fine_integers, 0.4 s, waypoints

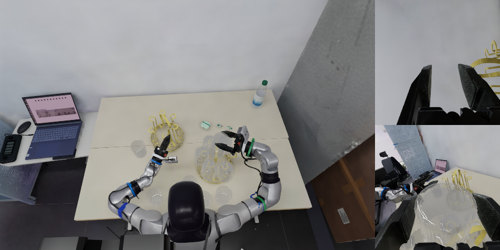R 313 -151 337, 46 88 -10, 84 -47 -25, 70. L 385 77 253, 83 -50 25, 35 12 -93, 33. Camera -129 -6 1128, 55 -1 -83, -6 -100 -3
31262,-15079,33727,-17046,-7525,-13171,6972,38478,7730,25346,-5459,13908,-15186,3312

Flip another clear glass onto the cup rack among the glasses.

31556,-23611,30090,-18348,-8700,-15230,5524,44488,10971,23916,-10883,13417,-13514,3204
